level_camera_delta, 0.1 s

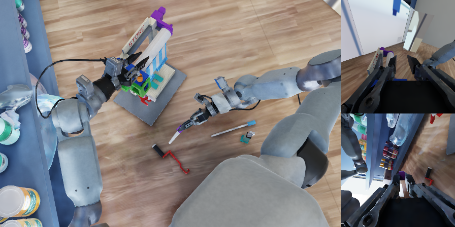R 36 1217 287, -84 24 -48, 0 90 44, 14. L -87 958 462, 65 22 73, 76 -21 -62, 30. Camera 1433, 0 96 27, 100 0 0

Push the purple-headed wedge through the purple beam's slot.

R511510537500510506486 L500500500500500500501
